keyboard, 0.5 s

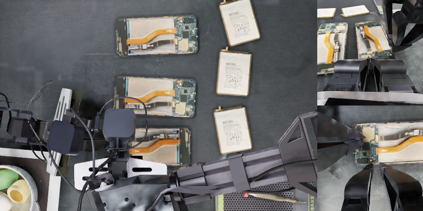R -71 840 -91, 2 99 16, 100 -2 0, 9. L -99 845 -43, 87 47 -14, -16 1 -99, 0. Camera 865, -2 100 2, 100 2 0

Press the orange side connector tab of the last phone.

R> d2 f4 x1
